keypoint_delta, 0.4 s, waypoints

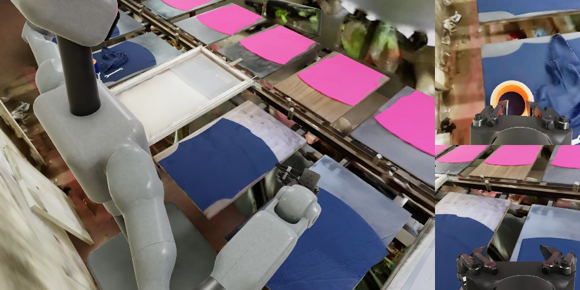R 270 776 538, 26 64 72, 88 14 -45, 89. L -745 877 1459, -20 89 41, 86 -3 50, 33. Camera 997, 0 75 66, 100 -1 0

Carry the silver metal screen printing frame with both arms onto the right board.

R436521612501509491480524485 L579487513530500500503499513
